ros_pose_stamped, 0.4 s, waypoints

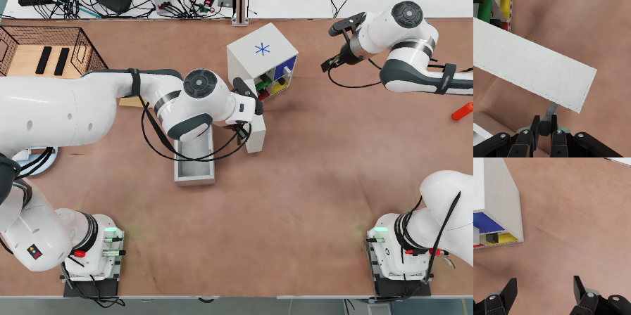R 559 -313 216, 33 17 -93, 44 -90 0, 70. L 319 21 207, 16 -25 -96, -82 -57 1, 17. Camera -90 27 1044, 34 0 -94, 0 -100 0
right_pose: {position: {x: 0.5595, y: -0.3125, z: 0.2158}, orientation: {x: -0.957, y: -0.221, z: -0.183, w: 0.045}}
right_gripper: {position: 0.0701}
left_pose: {position: {x: 0.3194, y: 0.0208, z: 0.2069}, orientation: {x: 0.877, y: -0.458, z: 0.131, w: 0.071}}
left_gripper: {position: 0.0175}

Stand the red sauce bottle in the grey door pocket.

right_pose: {position: {x: 0.5391, y: -0.4838, z: 0.2095}, orientation: {x: -0.956, y: -0.124, z: -0.266, w: 0.006}}
left_gripper: {position: 0.0000}
